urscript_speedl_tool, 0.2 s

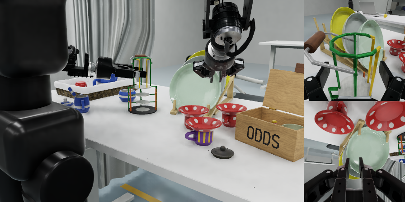R 184 156 846, 12 58 80, -99 6 10, 22. L -26 167 1013, 98 14 15, 16 0 -99, 85. Camera 304, 0 26 97, 100 0 0

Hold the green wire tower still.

speedl(in_tool([0.133, 0.019, -0.105, -0.08, 0.24, 1.11]), a=5) # right
rq_move(192) # right
speedl(in_tool([-0.005, -0.009, -0.005, 0.02, -0.01, 0.01]), a=5) # left
rq_move(6) # left
